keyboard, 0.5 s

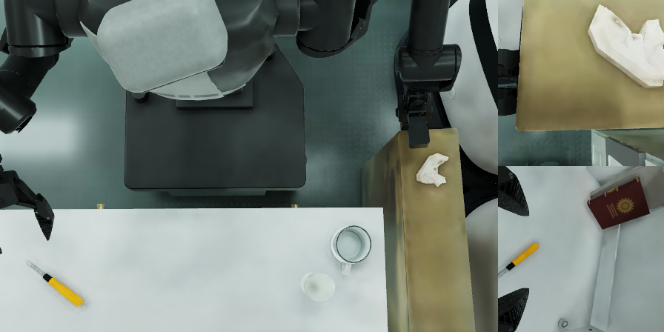R -444 1204 15, 22 60 -77, -96 0 -28, 92. L 438 1576 330, 20 94 -26, -98 20 -2, 3. Camera 1426, 0 99 15, 100 0 0

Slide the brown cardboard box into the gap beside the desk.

L> a3 r5 s10
